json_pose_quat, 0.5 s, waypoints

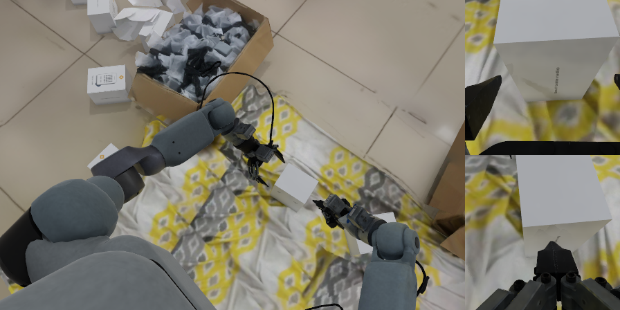R 490 6 144, 1 67 -74, 98 13 14, 0. L 474 157 111, 18 -76 -62, -98 -20 -3, 101. Camera 137 10 1181, 24 26 -93, 74 -67 0
{"right": {"position": [0.490, 0.006, 0.144], "rotation": [0.224, -0.596, -0.718, -0.282], "gripper": 0.000}, "left": {"position": [0.474, 0.157, 0.111], "rotation": [0.265, 0.694, -0.572, 0.347], "gripper": 0.101}}

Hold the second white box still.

{"right": {"position": [0.491, 0.009, 0.145], "rotation": [0.224, -0.596, -0.717, -0.283]}, "left": {"position": [0.476, 0.155, 0.102], "rotation": [0.293, 0.687, -0.558, 0.362]}}
